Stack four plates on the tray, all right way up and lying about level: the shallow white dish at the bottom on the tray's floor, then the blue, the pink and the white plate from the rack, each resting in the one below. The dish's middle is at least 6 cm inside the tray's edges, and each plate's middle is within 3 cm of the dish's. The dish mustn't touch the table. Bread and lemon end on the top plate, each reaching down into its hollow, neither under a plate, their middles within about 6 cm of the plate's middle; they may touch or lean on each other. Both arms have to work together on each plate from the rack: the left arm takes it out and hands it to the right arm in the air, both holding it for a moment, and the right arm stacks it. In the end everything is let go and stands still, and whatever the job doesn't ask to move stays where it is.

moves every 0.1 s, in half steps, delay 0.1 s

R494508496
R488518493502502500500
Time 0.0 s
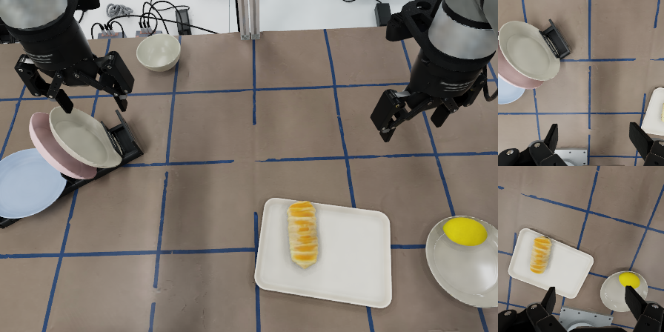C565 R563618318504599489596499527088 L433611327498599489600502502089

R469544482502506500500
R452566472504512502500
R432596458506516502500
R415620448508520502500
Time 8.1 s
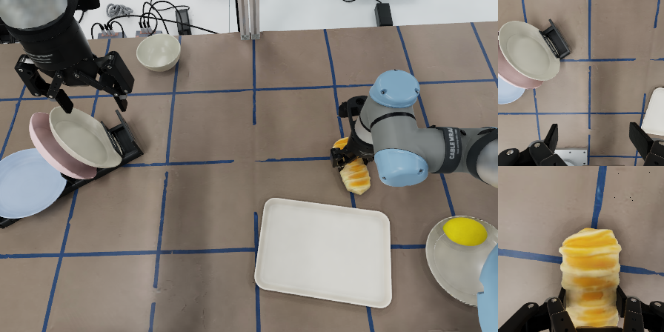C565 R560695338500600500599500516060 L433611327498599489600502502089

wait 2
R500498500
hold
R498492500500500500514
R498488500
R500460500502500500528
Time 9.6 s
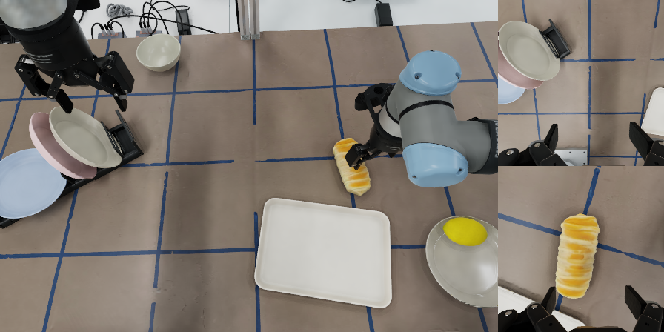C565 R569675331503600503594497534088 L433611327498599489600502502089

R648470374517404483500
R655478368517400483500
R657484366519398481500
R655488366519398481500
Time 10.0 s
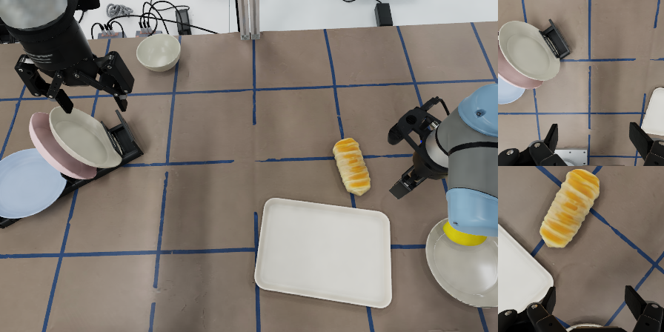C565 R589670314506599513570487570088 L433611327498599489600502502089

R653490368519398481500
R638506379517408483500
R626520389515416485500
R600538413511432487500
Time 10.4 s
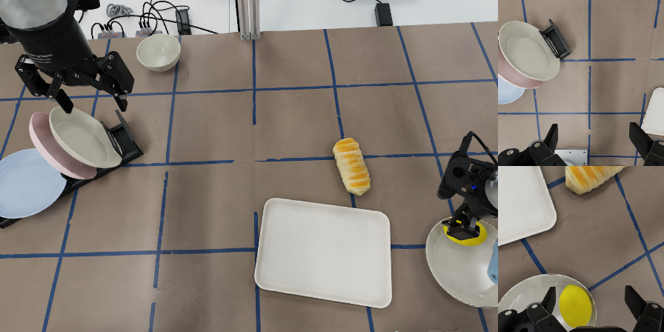C565 R604669301506598521541479589088 L433611327498599489600502502089

R577550432509446489500
R550550457508466492500
R529546474504480496500
R515532487502490498500
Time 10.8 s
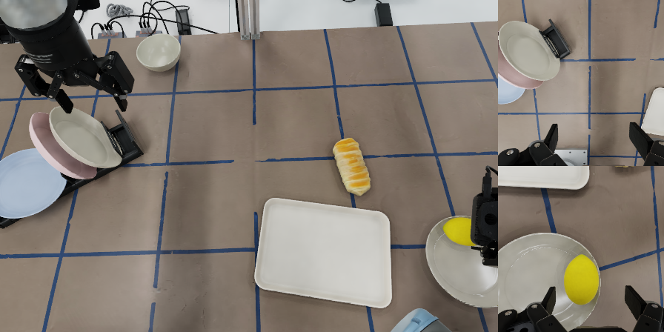C565 R615675292504596527516473595088 L433611327498599489600502502089

R508520494
R504512498
R502506498
hold
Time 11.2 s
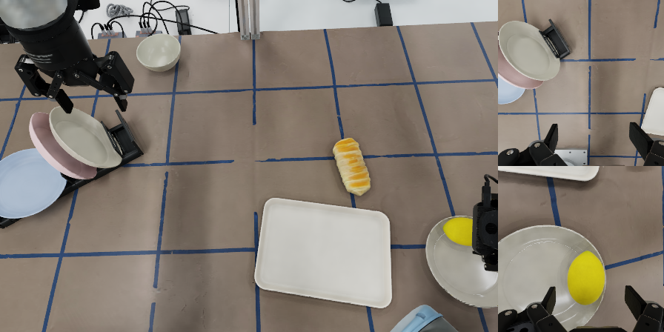C565 R616677291504596527514473595088 L433611327498599489600502502089

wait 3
R500504502
R500506502502504500500
R500514504500506500500
R502520504500510500500
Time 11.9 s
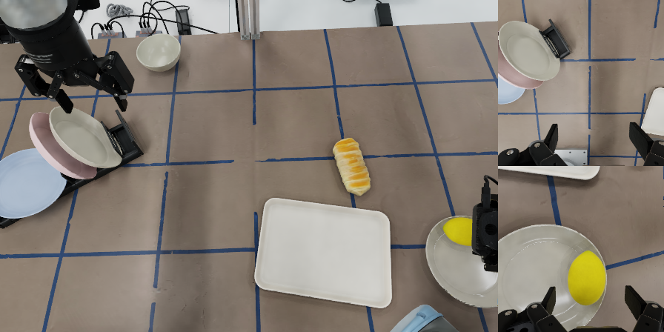C565 R616678291504596527515473595088 L433611327498599489600502502089

R502526504500512500500
R502530504500512500500
R502532506500510500500
R502532506500508500500
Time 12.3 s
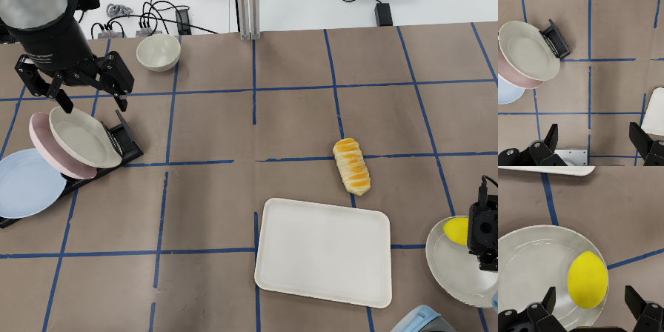C565 R616681291505596527519473594088 L433611327498599489600502502089

R502532506500506500500
R502528506
R502528506
R502528508
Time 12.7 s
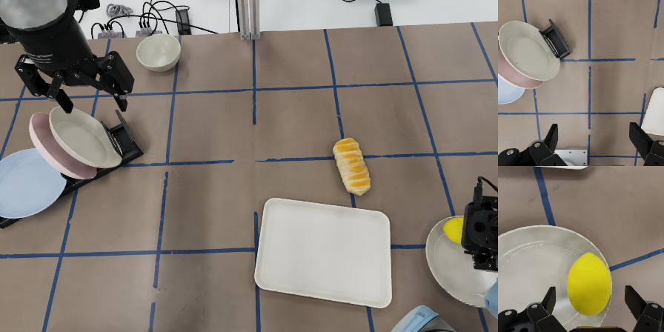C565 R617684292506596527521472594088 L433611327498599489600502502089

R502528508
R500530508
R500526506
R500522506500502498460
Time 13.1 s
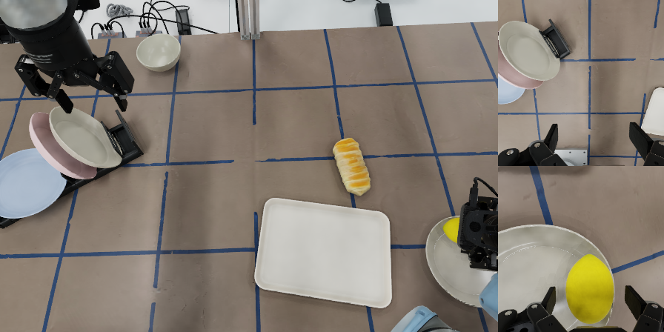C565 R617688293506596527522472594088 L433611327498599489600502502089

R500516504500502498460
R500510502500502498460
R500504502
R500500500500500500460
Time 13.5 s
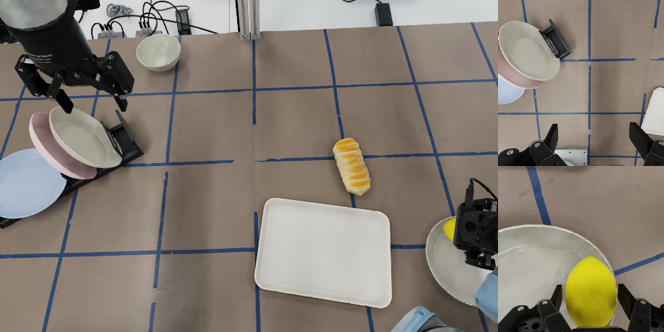C565 R617690294507596527522472593067 L433611327498599489600502502089

R500500500500500500460
R500498500500500500460
R500498500500500500460
R500498500500500500460
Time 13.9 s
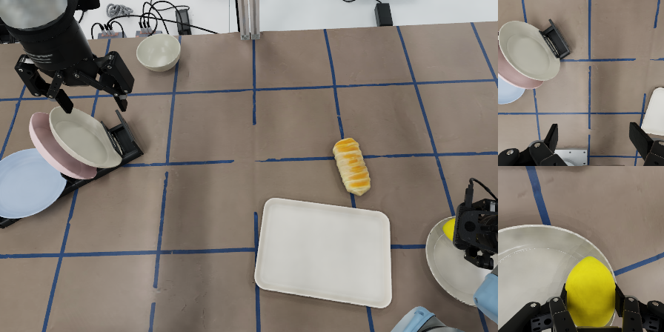C565 R617690294507596527522472593056 L433611327498599489600502502089

hold
R500488500
R500476500
R500446504500502500490
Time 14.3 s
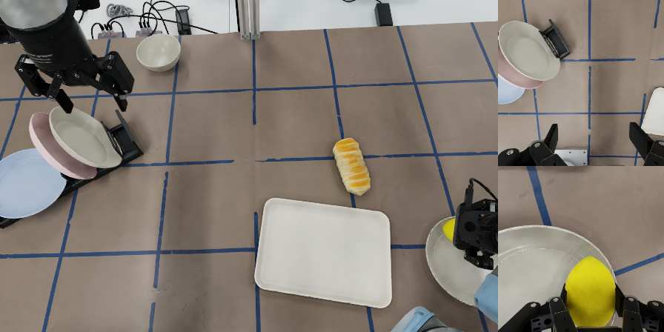C565 R617690293506596527522472594056 L433611327498599489600502502089

R500420508500506500490
R497402518500518500490
R491392528500530500490
R484404543500548500490
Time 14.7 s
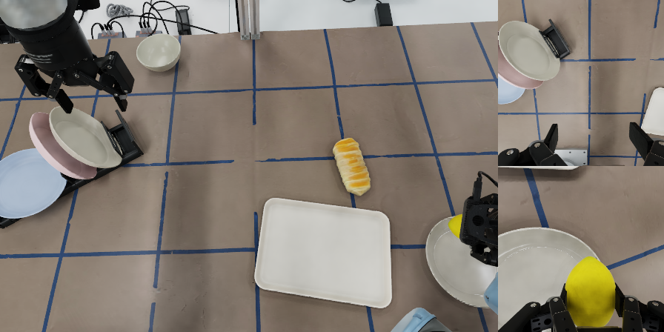C565 R617680295507596526526473593056 L433611327498599489600502502089

R479420557500564500490
R474446573500582500490
R470466586500594500490
R467484594500604500490
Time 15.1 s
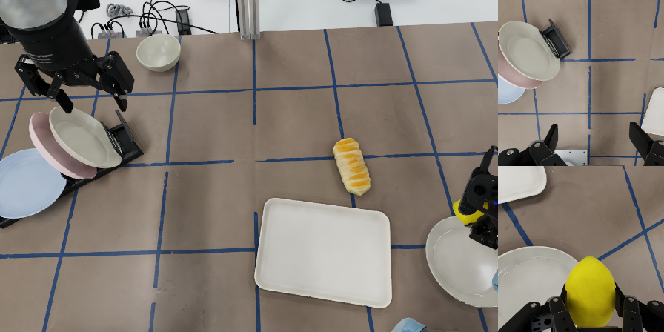C565 R615672300513596524547473584056 L433611327498599489600502502089

R465494600500608498490
R465504600502608498490
R465514598502606498490
R468534586502594498490
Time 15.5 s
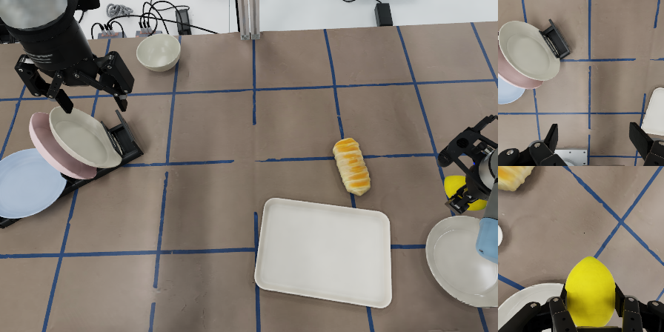C565 R611670312522596515578473556056 L433611327498599489600502502089

R472554576500582498490
R477580559500564498490
R482602545500548498490
R487604529500532500490
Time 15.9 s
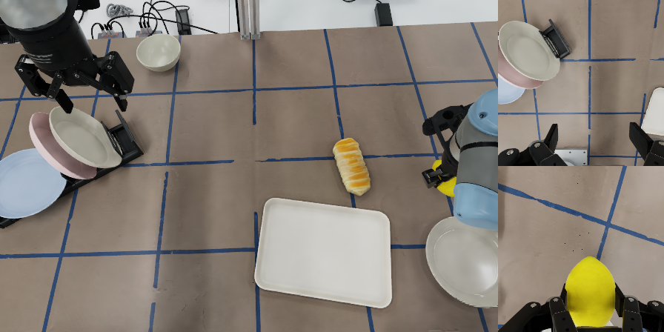C565 R608676321526596507593473526056 L433611327498599489600502502089

R493600518500518500490
R497576510500510500490
R498556504
R498536500
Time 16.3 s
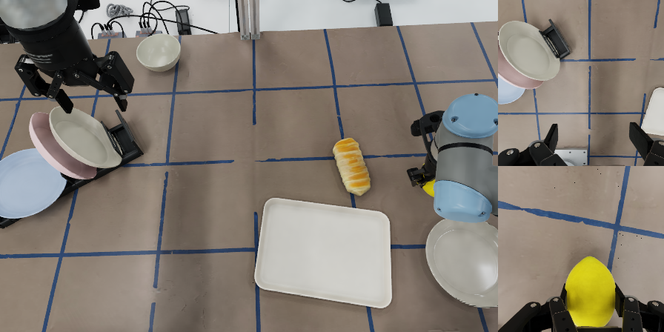C565 R607688324527596504595473516056 L433611327498599489600502502089

R500522500
R500512500
R500508500
R500504500
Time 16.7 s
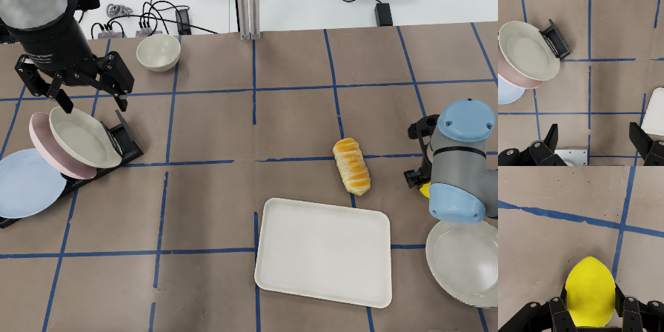C565 R606690324527596504595473515056 L433611327498599489600502502089

hold
hold
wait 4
R498494500500500500514
R498490500
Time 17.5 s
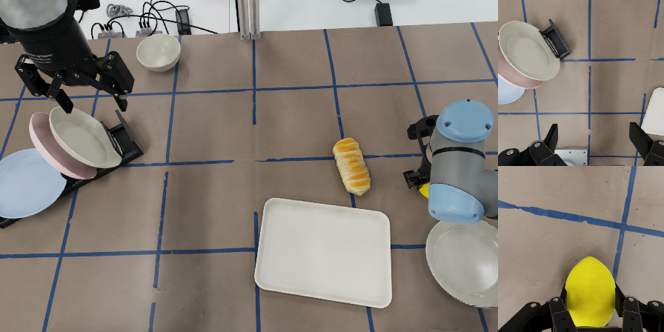C565 R606691324527596504595473515056 L433611327498599489600502502089

R490460497500500500531
R482432497502500500531
R483398487502502504525
R485376475503506510515
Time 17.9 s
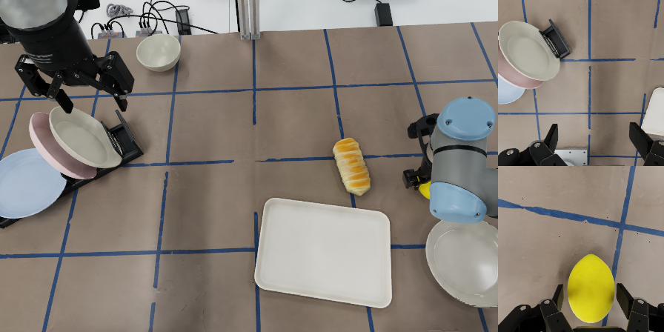C565 R605687323527596504595473515077 L433611327498599489600502502089

R504380454503510520496
R523388437503514528493
R553416411504520540486
R578442390507526548486
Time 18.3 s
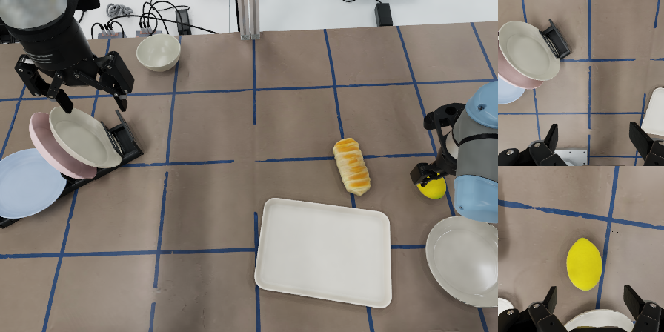C565 R606672317519598504598481511080 L433611327498599489600502502089

R601468371507530558482
R617486360507534562482
R626496353509536566481
R632502349510536568482
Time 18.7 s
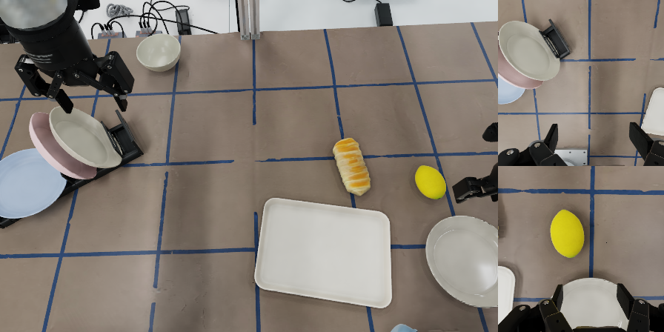C565 R617669304499600504600501500067 L433611327498599489600502502089

R634504349510538570481
R636504347512538569482
R627508355512536567482
R621512363511534563483
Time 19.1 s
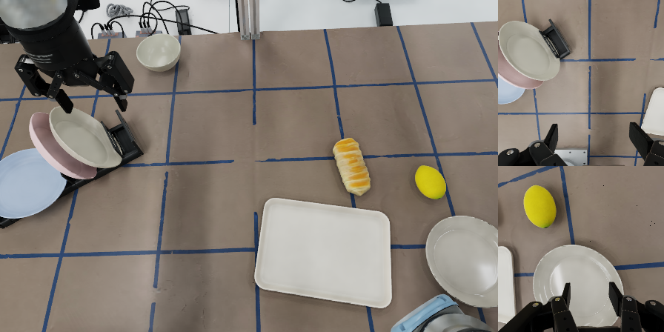C565 R633670286472596509594529485049 L433611327498599489600502502089

R594526385509530556487
R571540404509526550488
R540552432506520538493
R518558453505516528494
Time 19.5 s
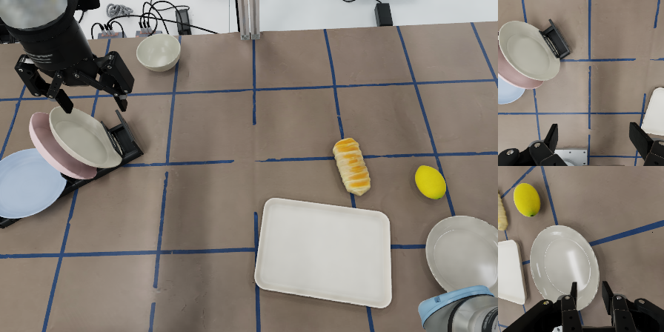C565 R645673271451586517582552475034 L433611327498599489600502502089

R501554474503510518500
R489546489503506510500
R488534497502504506500
R490520501
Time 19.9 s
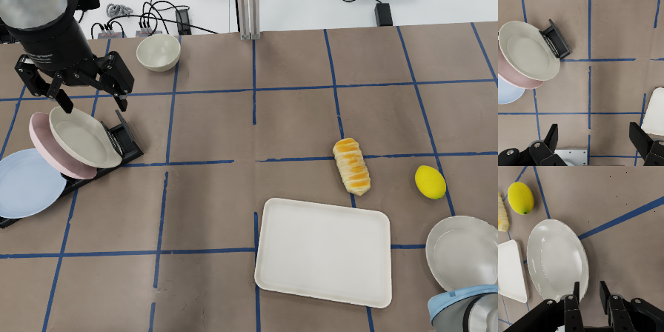C565 R646680267444581521575559472030 L433611327498599489600502502089

R494510500
R498504500
hold
hold
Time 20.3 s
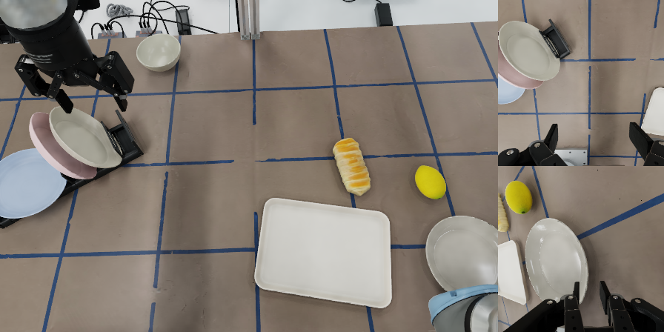C565 R645682267444580522575560472030 L433611327498599489600502502089

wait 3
R496504502
R492508504
R483520511500500500495
R473530515498500500495
R463542518498500500493
R457552520
R459552518500500500488
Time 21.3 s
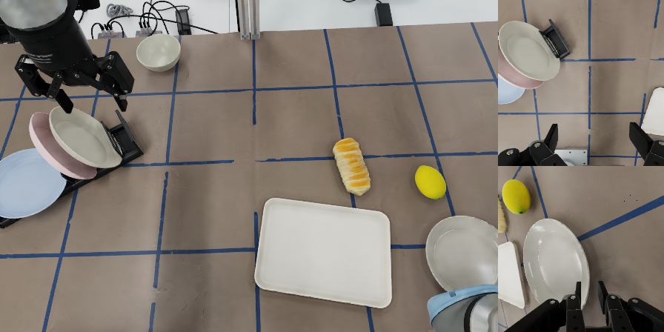C565 R643685268444580522575560472025 L433611327498599489600502502089

R463548516500500500488
R475534511500500500480
R482522507500500500480
R490512503500500500489
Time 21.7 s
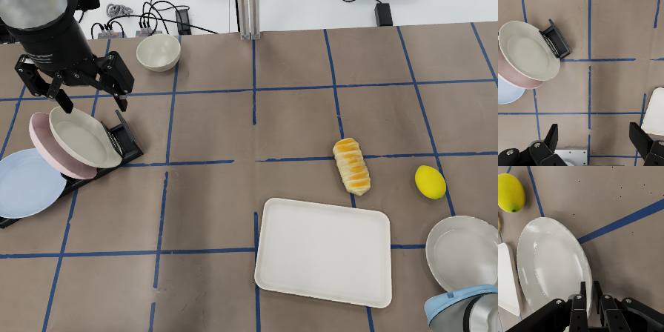C565 R638690270444580522575560472013 L433611327498599489600502502089

R494506502500500500491
R498504500
hold
hold
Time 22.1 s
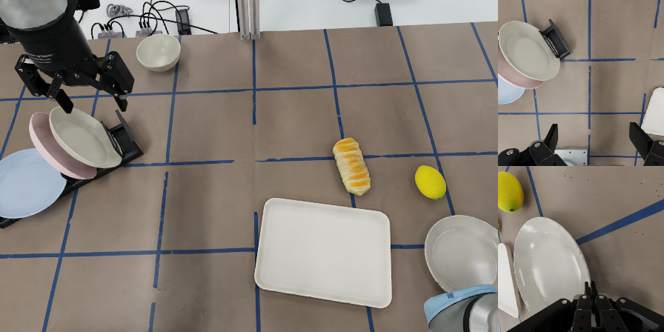C565 R638692270444580522575560472004 L433611327498599489600502502089

hold
hold
hold
hold
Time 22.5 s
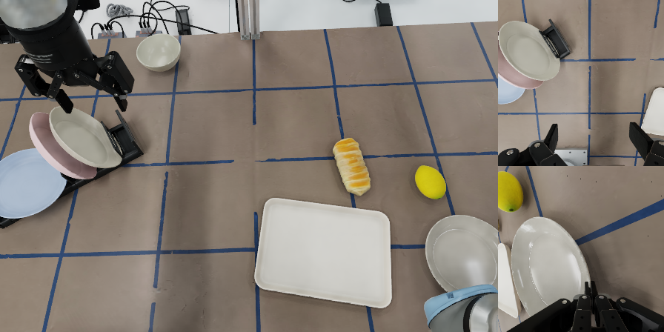C565 R638692270444580522575560472004 L433611327498599489600502502089

R500498500500500500490
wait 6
R502488500 L486504503500502498500
R502476500 L474506505500504496500
R500442500 L435518515498510492494
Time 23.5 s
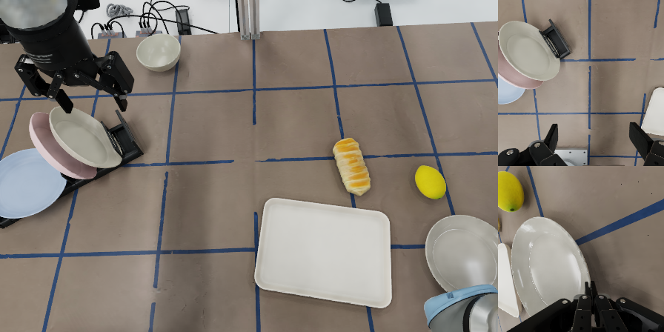C565 R637691270444580522574560471003 L433611328498599489600502502089

R498412500 L401526525497514486494
R480388505500496500497 L362538535495520480488
R464374508500492500497 L330548541493524476488
R433384516500486500497 L308554546493528474486
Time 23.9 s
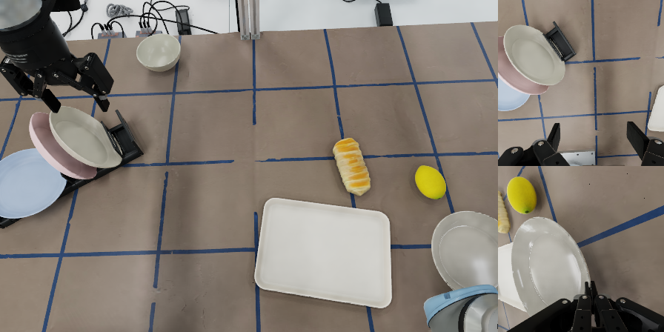C565 R637682271444580522575560472003 L423614330503599488600497496083

R405398521500482500497 L296556547493530472487
R367428529500474500497 L290556549492530470486
R338452535500470500497 L288556549492530470487
R312476542500464500497 L286558549492530470487
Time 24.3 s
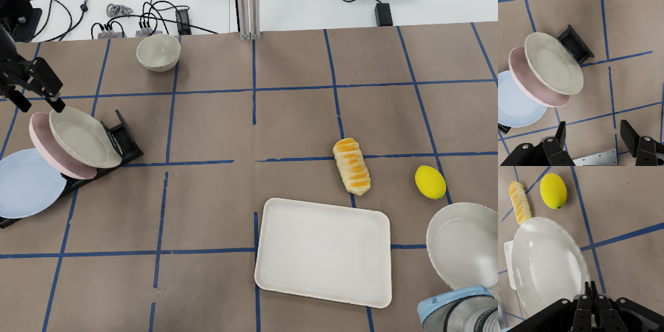C565 R627670273443580517577560477003 L399620336512598484598486485071

R296490543500462500497 L286558549494530470488
R286500545500460500497 L284558547494530470487
R282504546500458500497 L284558547494530470488
R282508546500458500497 L284558547492532470486
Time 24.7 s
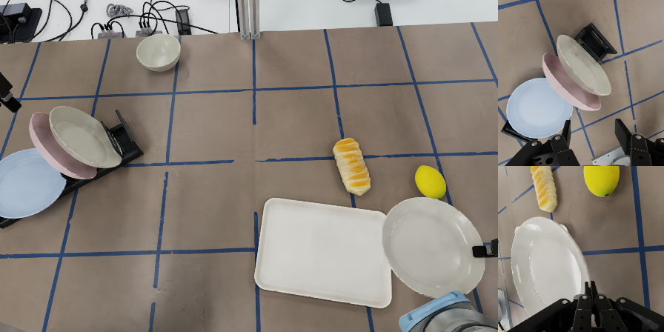C565 R600667280441580507580560491003 L371628343522595478592472472058

R282510544500458502497 L284558547492532470487
R300522541500462502497 L284560547492532470486
R316536536500466502497 L284560547492532470487
R347560528498472502497 L296564543492530470488
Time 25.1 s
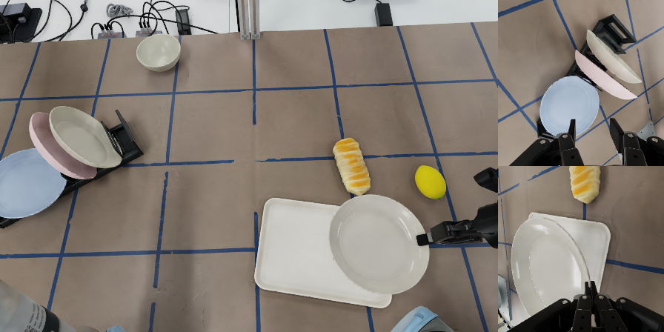C565 R576669285440580497580560505003 L345635349530591472583460461045

R375580523498478500497 L310568536493528472489
R413602515498484500497 L343580522495524476491
R440616509500490500497 L374588509495520478492
R464606504500494500497 L423604490495516484495
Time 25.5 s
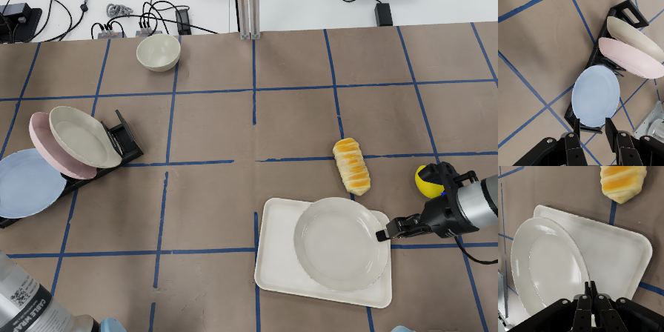C565 R563677288441580492579560511003 L325641354536587466574451454035

R480594501 L461614474497512488500
R490568499 L500626460498508492500
R494548498 L527634448500504496500
R496528498 L543626446
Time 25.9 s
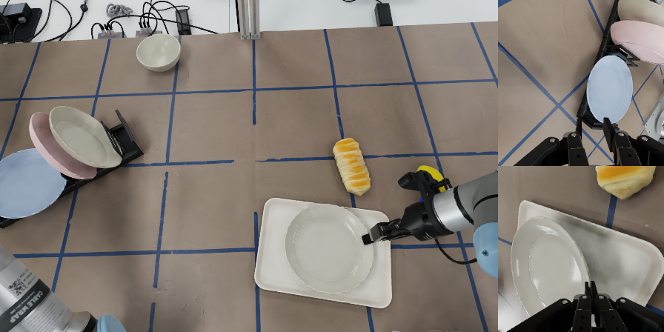C565 R560688289441580491579560513003 L319655351539584462569446451031

R498516498 L549620443
R498510498 L544598454
R498506498 L536576462
R498504498 L525548475
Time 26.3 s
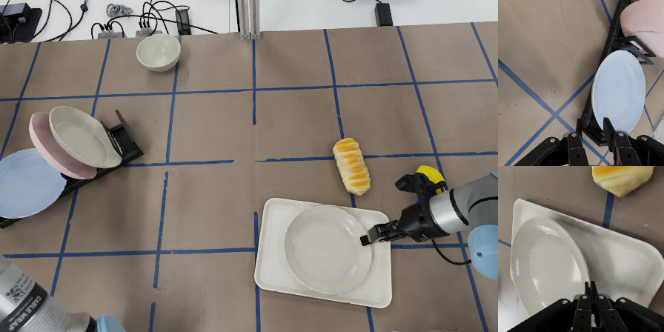C565 R560691289441580491579560513003 L324669345539584462568446451031

R498502498 L515528485
L508514494
L504506498
hold
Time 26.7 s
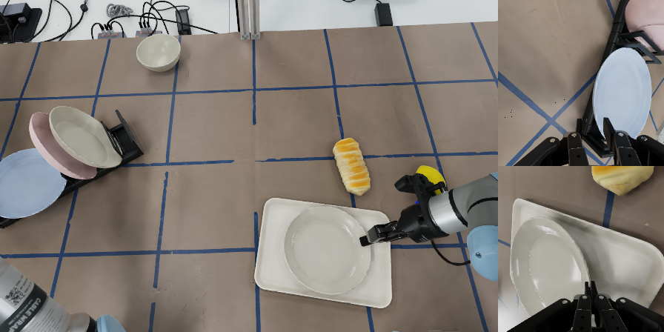C565 R559691288441580491579560513003 L326674343539584462568446451031

hold
L500496502
L500496502
L500496502
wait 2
